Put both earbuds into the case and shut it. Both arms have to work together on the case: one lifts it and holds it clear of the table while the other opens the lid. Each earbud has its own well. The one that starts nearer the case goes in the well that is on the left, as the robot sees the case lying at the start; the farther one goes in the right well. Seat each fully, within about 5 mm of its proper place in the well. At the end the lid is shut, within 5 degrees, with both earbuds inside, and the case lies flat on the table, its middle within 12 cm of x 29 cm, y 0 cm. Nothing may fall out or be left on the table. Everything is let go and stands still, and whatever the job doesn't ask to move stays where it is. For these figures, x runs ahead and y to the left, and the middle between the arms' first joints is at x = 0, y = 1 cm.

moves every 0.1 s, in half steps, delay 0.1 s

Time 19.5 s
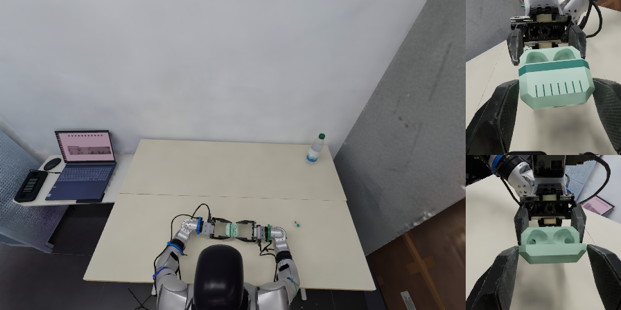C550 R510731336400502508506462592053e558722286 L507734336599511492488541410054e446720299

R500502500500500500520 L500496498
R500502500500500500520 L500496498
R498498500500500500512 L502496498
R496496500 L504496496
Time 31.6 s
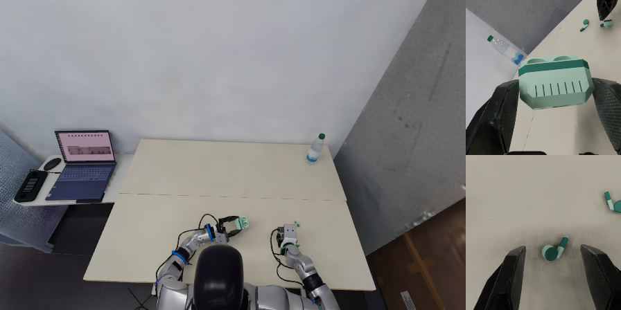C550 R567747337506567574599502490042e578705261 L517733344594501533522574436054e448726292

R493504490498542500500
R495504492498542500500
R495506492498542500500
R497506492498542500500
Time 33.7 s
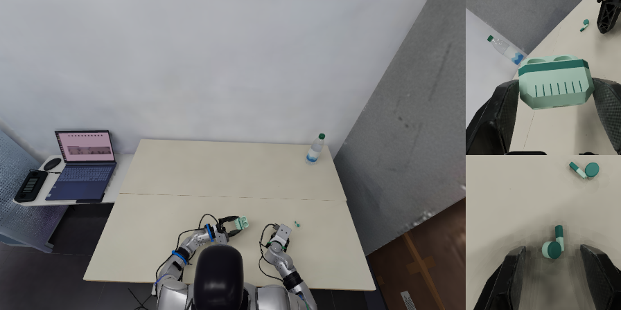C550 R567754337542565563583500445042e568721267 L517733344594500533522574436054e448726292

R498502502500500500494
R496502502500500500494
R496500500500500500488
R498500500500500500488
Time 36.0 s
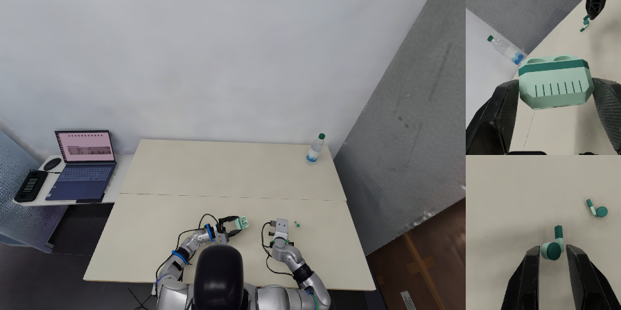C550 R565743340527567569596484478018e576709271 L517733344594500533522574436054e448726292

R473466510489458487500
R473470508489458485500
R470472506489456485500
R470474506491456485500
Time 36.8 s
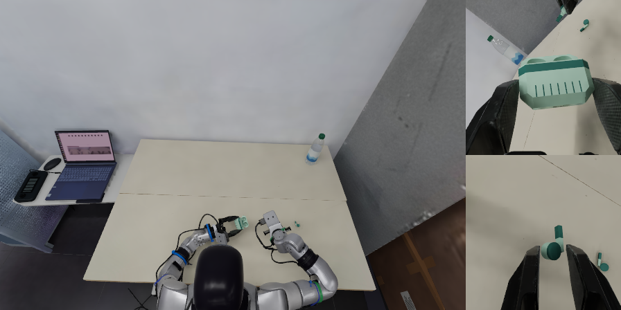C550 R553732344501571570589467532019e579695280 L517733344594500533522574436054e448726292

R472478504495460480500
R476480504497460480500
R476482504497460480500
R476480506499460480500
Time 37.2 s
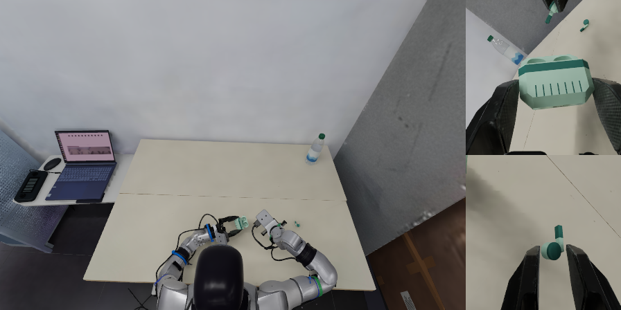C550 R547728345490574567573460555019e579691284 L517733344594500533522574436054e448726292

R476480506501460482500
R478482504501460482500
R472482504503458482500
R470482506503458482500
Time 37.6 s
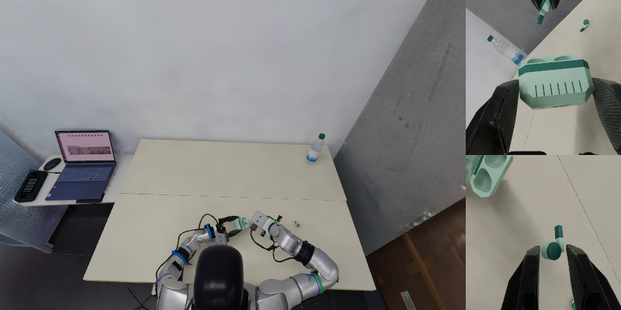C550 R542725345481576562551454572019e579686286 L517733344594500533522574436054e448726292

R474486504505458484500
R476488504505458484500
R474488504505456484500
R473486508507456483500
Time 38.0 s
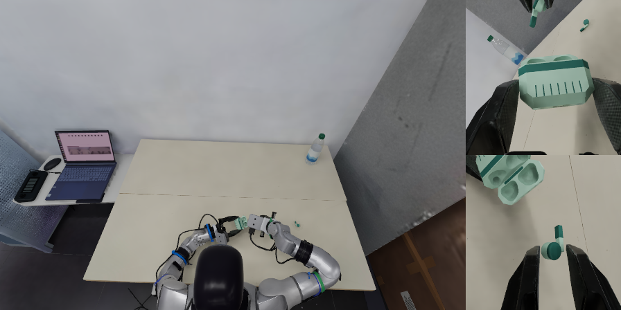C550 R536723344473578556526450582019e578683286 L517733344594500533522574436054e448726292

R479490508507458483500
R481492509509460483500
R481494509509458485500
R481494509509458485500
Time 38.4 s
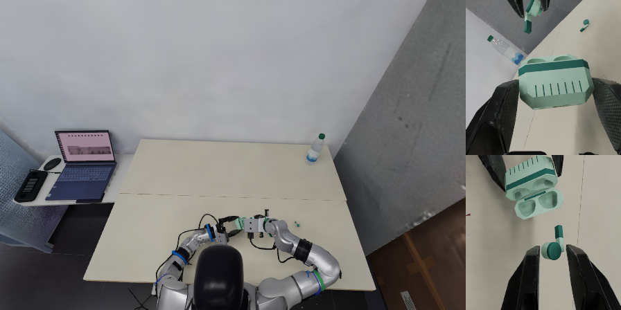C550 R531723344465580549497447585019e578682287 L517733344594500533522574436054e448726292

R479496510509456485500
R481496511511458487500
R489496511509472491500
R491496511508482493500
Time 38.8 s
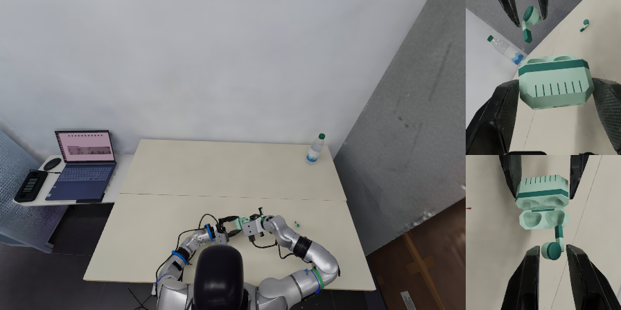C550 R527724344459581542472445578019e578682288 L517733344594500533522574436054e448726292

R489498511506484496500
R487498515506484496500
R489498515506484496500
R491496515506488496500
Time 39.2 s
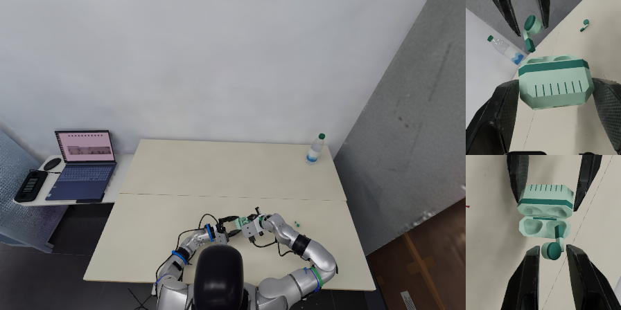C550 R524725344457582539461445574019e577684290 L517733344594500533522574436054e448726292

R497494512506494498500
R499492510
R501490510
R501490510
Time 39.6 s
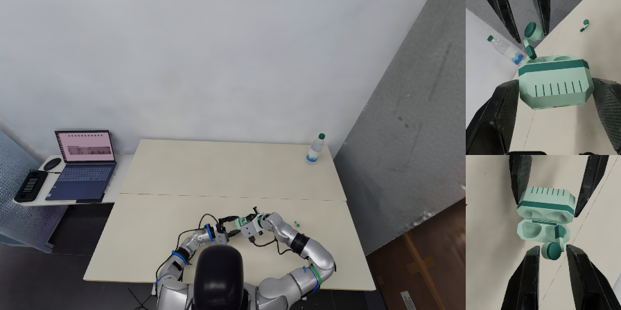C550 R523726345457582538457445571019e576684291 L517733344594500533522574436054e448726292

R501490510
R501490510
R501490510
R501490510
R499490508
R498490506
R498490506
R499490508
R501490508
R497492514504500506500
R491496519505500508500
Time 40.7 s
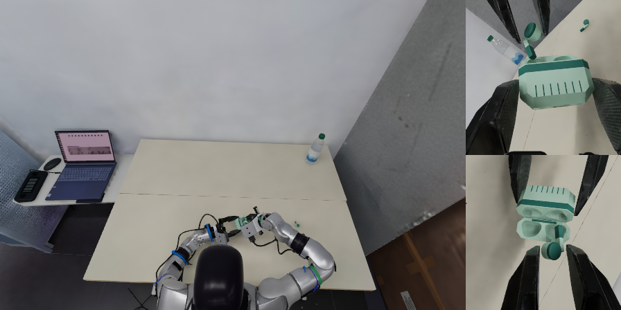C550 R524726345457582538457444571019e576684291 L517733344594500533522574436054e448726292

R489498517503500508500
R489498513
R491498509
R491498509
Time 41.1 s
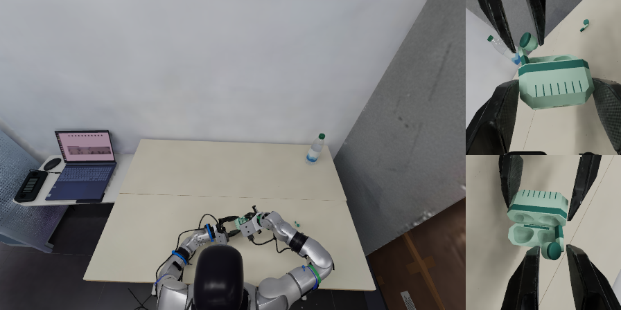C550 R522726347454580538458443570019e575686293 L517733344594500533522574436054e448726292

R491498509
R488498507
R486500505
R484500505 L502498498
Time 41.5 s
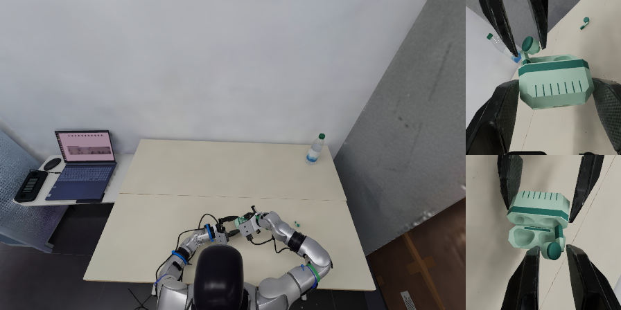C550 R521728347455581538459443571019e575687294 L517734345594501534522574436054e448726292

R488498507
R490496507
R490496507
R490496507
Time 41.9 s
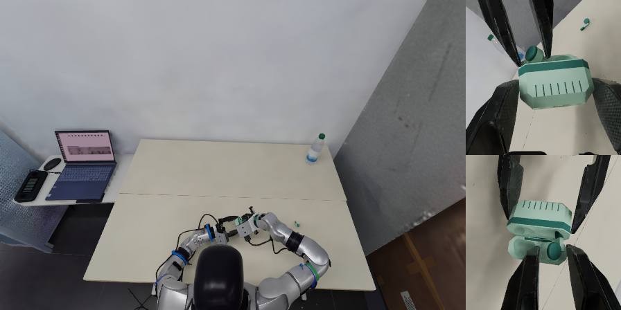C550 R519729347455581538458443571019e574688295 L517734345594500534522574436054e448726292

R492496507
R497494508
R497492508
R497492508
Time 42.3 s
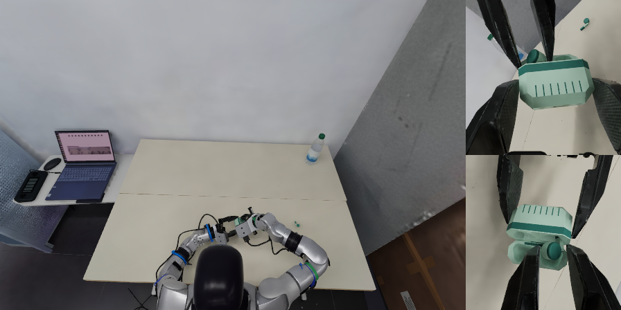C550 R518730347455581538458443571019e574688295 L517734345594501534522574436054e448726292

R499492508
R499492508
R499492508
R499492508
R499492508
R499492508
R499492508
R499492508
R498492506
R498492504
R498492504
R498494504
R498494504
R498494504
R498492504
R498494504
R498494504
R500494506
R498494504
R498494504504500500514
R498494504504500500505
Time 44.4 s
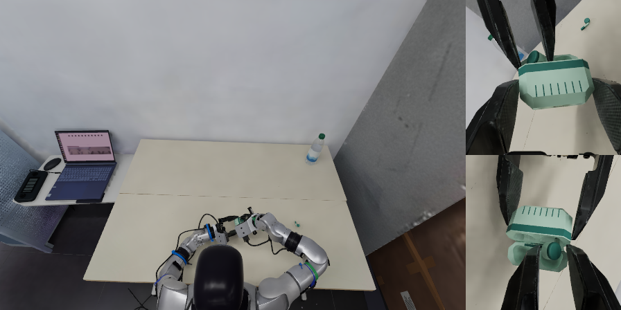C550 R518729347455581538458443571020e574688295 L517734345594501534522574436054e448726292

R498494504
R498496500
R498496500
R498496500
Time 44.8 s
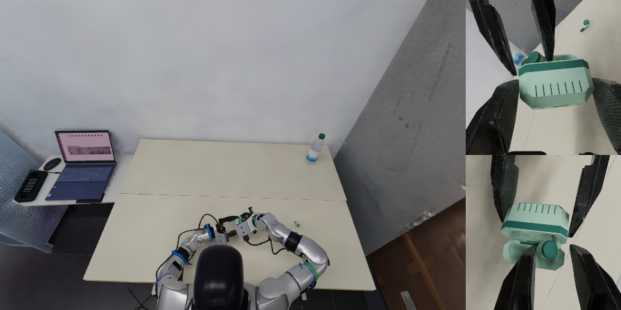C550 R518729348455580540459442571024e574688295 L517733345594500533522574436054e449726292

R496496500
R498498498
hold
R504494498
R512490499
R522484500
R530480502
R542460493496512506500
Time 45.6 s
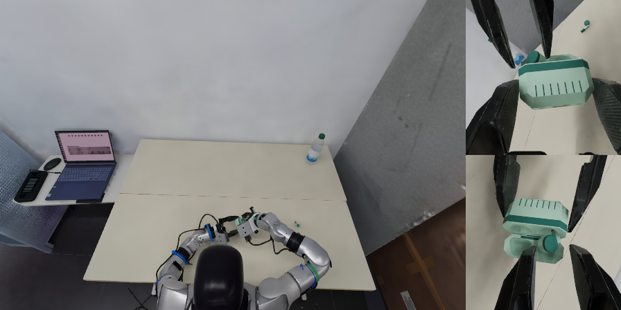C550 R520727348455580540458441569024e575686293 L517733344594500533522574436054e449726292

R549444480491520511500
R550448474487530515500
R540458477485534519500
R543472483486540521500
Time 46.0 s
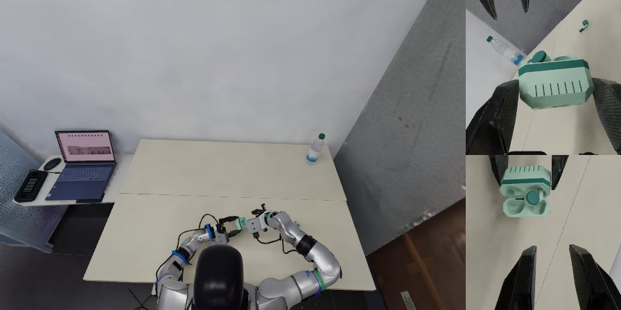C550 R530718346457578545472441576024e578680286 L517734344594501533522574436054e449726292

R547478486488542521500
R553490488488542521504
R554496492488542523500
R554504494488540523505
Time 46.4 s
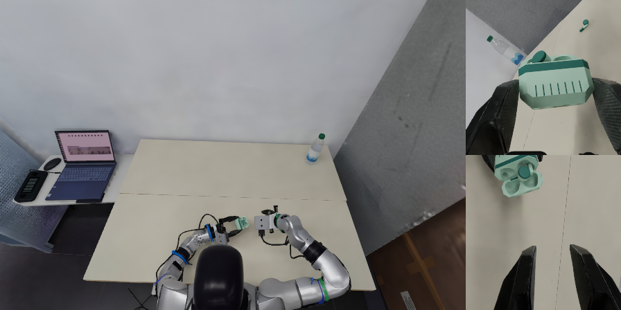C550 R539714344460576551499444583026e580675278 L517734344594501533522574436054e449726292

R558508498490542523500
R562514499490542523500
R564520501490542525500
R566528501490544525505
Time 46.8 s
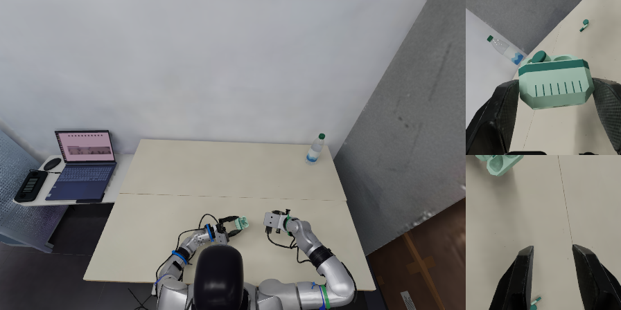C550 R550716344465574557526450582029e580672273 L517734344594500533522574436054e449726292

R568532501492544525505
R568536501494544525505
R568538503494544525500
R568542503494544525500
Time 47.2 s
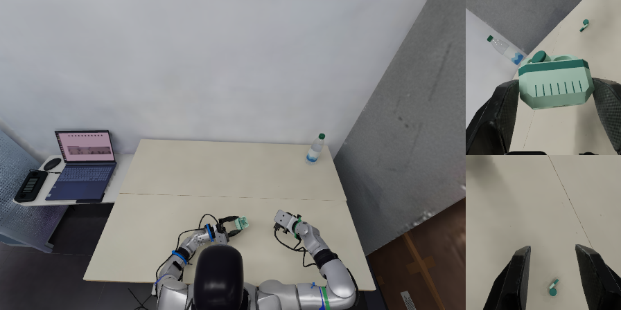C550 R561722345470572562553458574034e580671271 L517734344594500533522574436054e449726292

R570544503494544525500
R566548501494544527500
R566548501496544526500
R562550501498544526500
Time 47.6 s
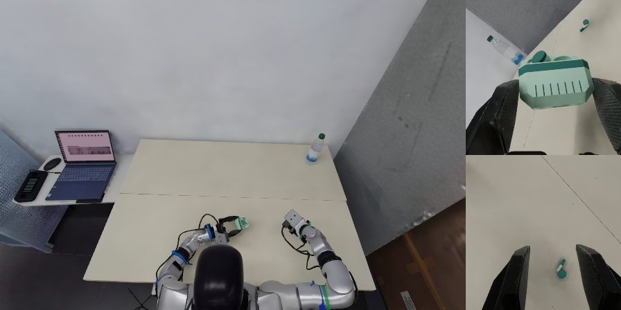C550 R572730346476570567575470559035e580674272 L517734344594500533522574436054e449726292

R560550501498544524500
R556550502498544524500
R550546500500542522500
R538530499499530516500
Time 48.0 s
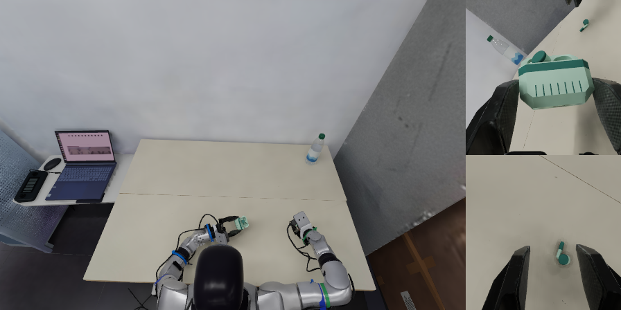C550 R580739346483568572591483538035e581679274 L517734344594500533522574436054e449726292

R530526498499526514500
R528526498499526514500
R526528496499526514500
R522518496501520510500
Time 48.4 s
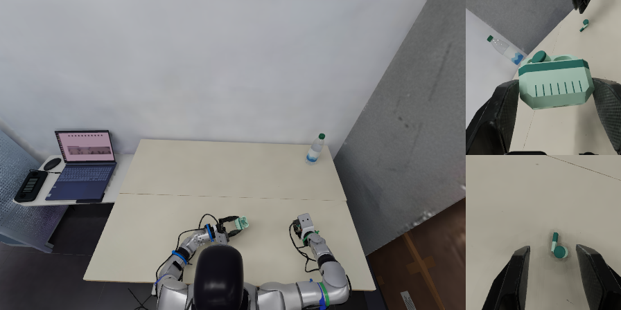C550 R584744347488566574597491523035e582683275 L517734344594501533522574436054e449726292

R518516497501518510500
R514516497501518510500
R514516499501518510500
R514514499501518510500
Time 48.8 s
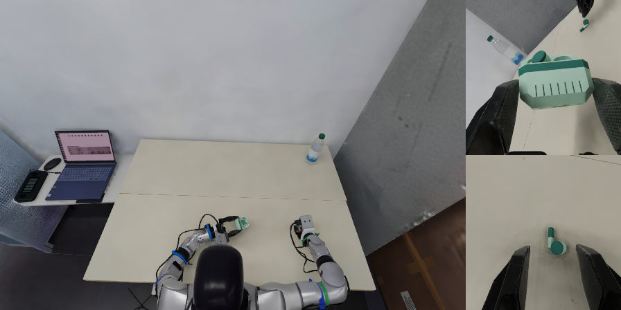C550 R585747347492566575599497513035e582686275 L517734344594500533522574436054e449726292

R514514499501520510500
R512510497501514508500
R510506495500508504500
R510502495
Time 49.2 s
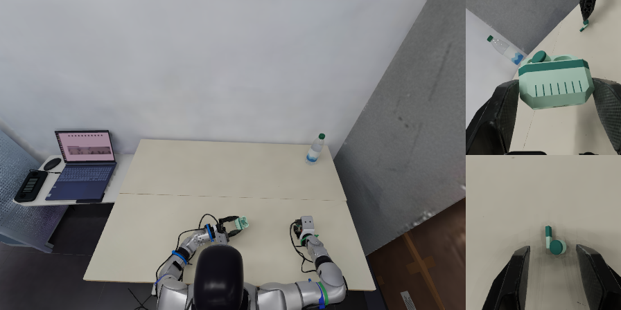C550 R586749348495565576600502505035e581688276 L517734344594500533522574436054e449726292

R508502495
R508502495
R508500495
R508500495
R508502493
R508500493
R508500493
R508500495
R508500495
R508500495
R508500495
R508508497
R508514501498500500500
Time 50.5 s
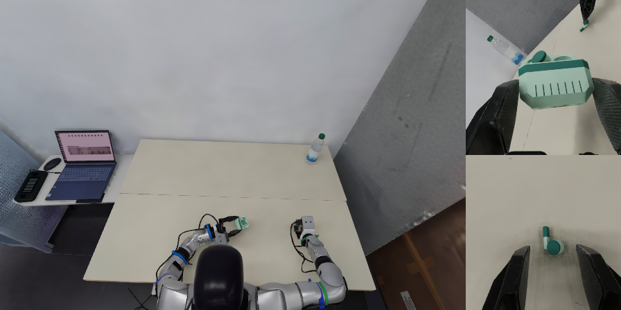C550 R587750348496565576600502504035e581689276 L517734344594500533522574436054e449726292

R508514503
R506514502
R504518500498496498500
R502514500
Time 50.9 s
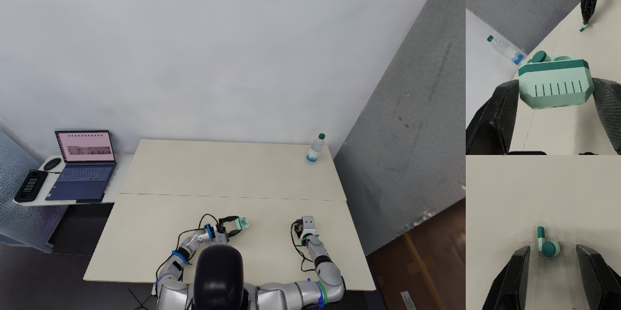C550 R588752349496565576600503504035e581691277 L517734344594500533522574436054e449726292

R502510502
R502508502
R500508500
R502506498
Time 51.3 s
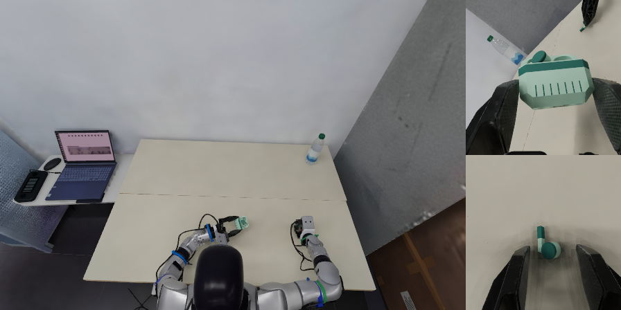C550 R588753349495565576600502504035e581692278 L517734344594500533522574436054e449726292

R500504498500498500494
R500504498500498500494
R500502498500498500488
R500502496498498500488
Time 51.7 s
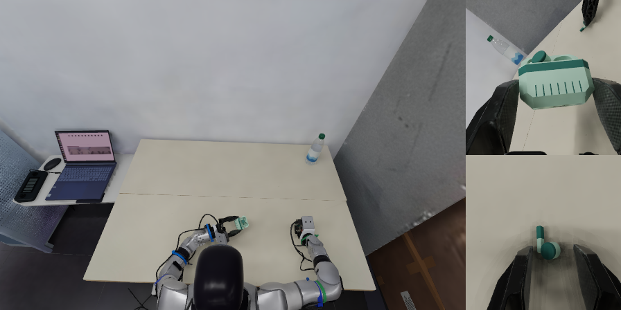C550 R588754349495565576600502505029e581693278 L517734344594500533522574436054e449726292

R500504496498498500488
R500504496498498500489
R502502498500500500490
R500502498500500500490
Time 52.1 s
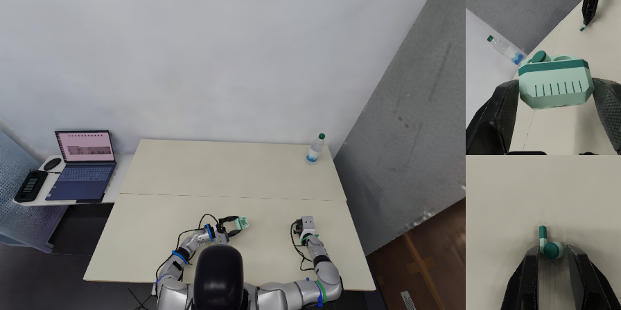C550 R588754349494565576600503505019e581693278 L517734344594500533522574436054e449726292

R500502498500500500494
R500502498498498500494
R500504496498498500494
R500504496498500500504
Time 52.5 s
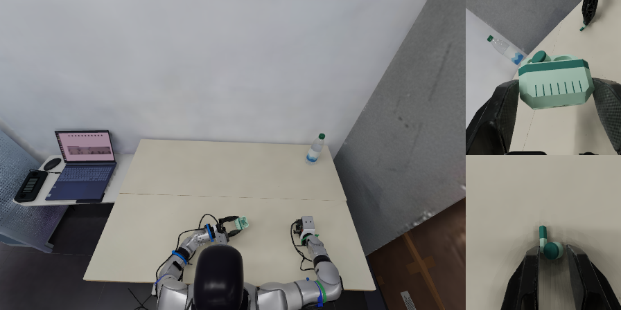C550 R588754349494565576600503505019e581693278 L517734344594500533522574436054e449726292

R500504496
R500504498
R498504496
R498502496
R498502496
R500502496
R502502496
R502502496
R502504496
R502502496
R502502496
R500504496
R496480496503488490500
R492458495509478481500
R479448494514470477500
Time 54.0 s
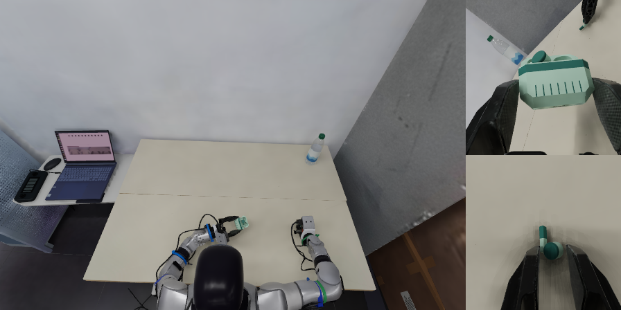C550 R589752349494564576600499508019e581691277 L517734344594500533522574436054e449726292

R470448496516466477500
R462452495516464475500
R457454493516464475500
R451458490516466475500
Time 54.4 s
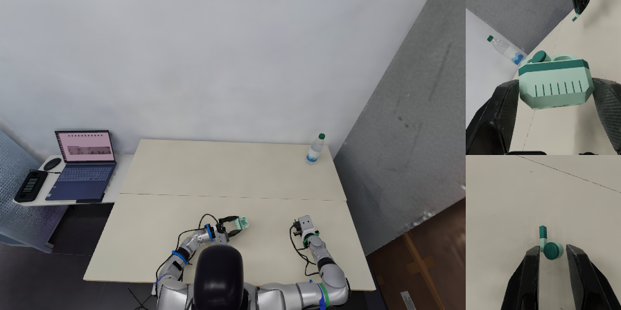C550 R584743348488559580595483526019e582685274 L517734344594500533522574436054e449726292

R447460488516466475500
R441464486514466475500
R437466485514464475500
R433472483514464473500
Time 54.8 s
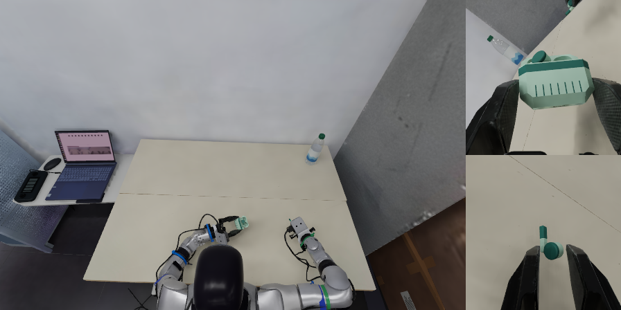C550 R576736346481554582584466542019e581679272 L517734344594500533522574436054e449726292

R432474481516466473500
R428478481516466475500
R426480481514466475500
R426484481514464475500
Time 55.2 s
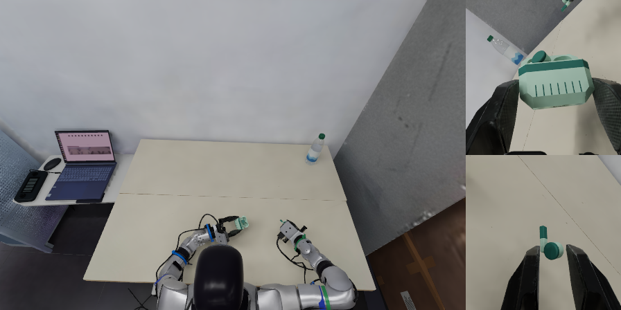C550 R564730344473550582567449554019e581675270 L517734344594500533522574436054e449726292

R428488481512466473500
R429490483514466473500
R429492485514466473500
R431496487514466473500
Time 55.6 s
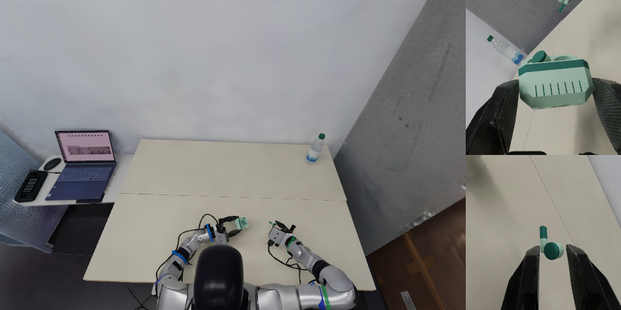C550 R552728342464548580546435560019e580674270 L517734344594500533522574436054e449726292

R431500487514466473500
R435504489514466473500
R437506491514466473500
R459506493509478483500
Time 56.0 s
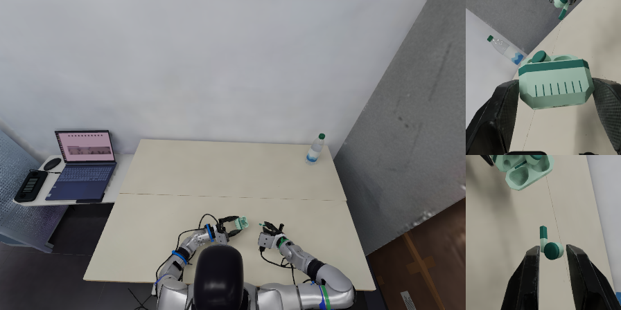C550 R540727341456548576522424561019e581677272 L517734344594500533522574436054e449726292

R465508495509480483500
R466510497509478483500
R464508497509476483500
R472510496505482486500
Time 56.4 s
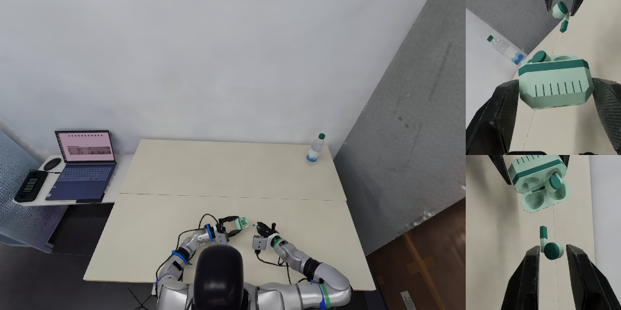C550 R534728341451548573506419558019e582681274 L517734344594500533522574436054e449726292

R478514498503486490500
R478514498503488492500
R482512497503488492500
R484512499501490492500
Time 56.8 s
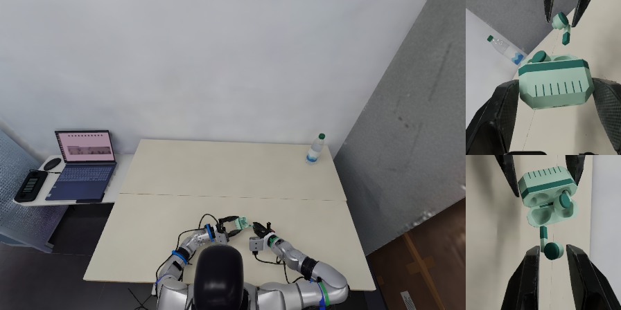C550 R530729341448549570496417555019e581685275 L517734344594500533522574436054e449726292

R482512499501490492500
R486510497502492494500
R492508497500496496500
R496506494
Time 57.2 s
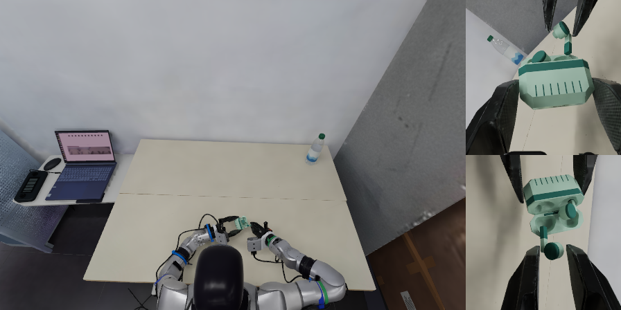C550 R528730342447550569491416554019e581687277 L517734344594500533522574436054e449726292

R494504494
R494502494
R494502494
R491502493
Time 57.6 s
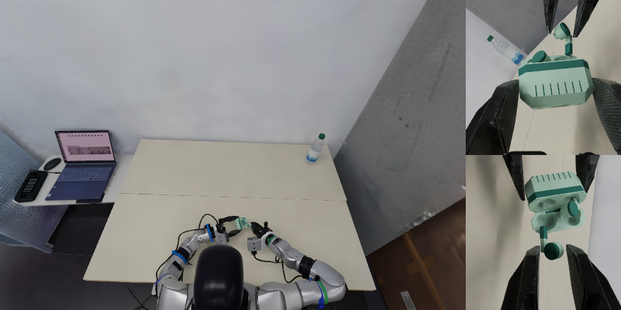C550 R528731342448550569490416554019e581687277 L517734344594500533522574436054e449726292

R491502493
R491502493
R491502493
R492502495
R494502494
R496502496
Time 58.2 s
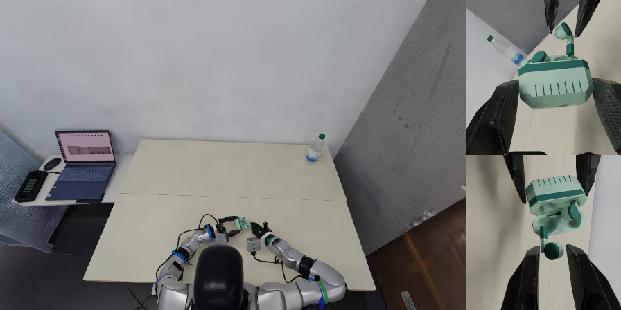C550 R527731341447550568490416554019e581687277 L517734344594500533522574436054e449726292

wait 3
R490504497502496502500
R482504497504496502500
R482506499
R486506501
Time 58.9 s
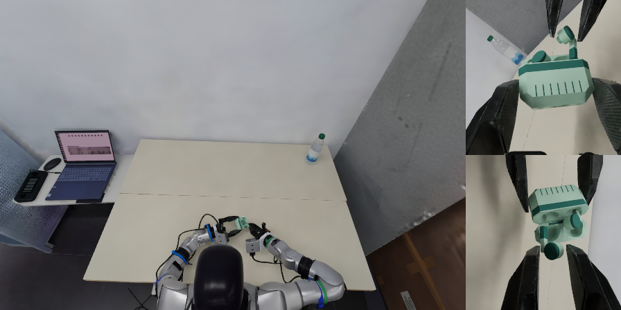C550 R525731341446549568490416553019e581689278 L517734344594500533522574436054e449726292

R488506501
R490506499
R490504501
R488504501
